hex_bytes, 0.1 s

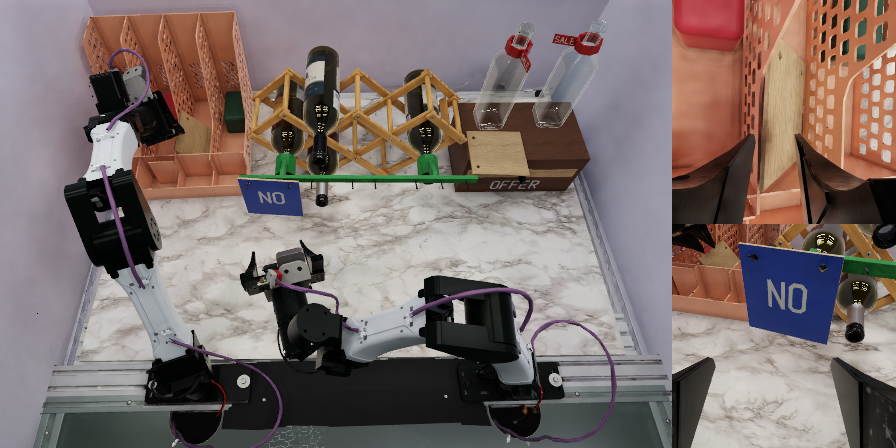R -103 754 368, -27 -10 96, 96 0 27, 85. L -371 820 707, 16 64 75, 93 -35 9, 30. Camera 941, 0 87 49, 100 0 0

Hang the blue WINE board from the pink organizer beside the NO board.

80080080080080080001D7FA7FB7FF800800800A86
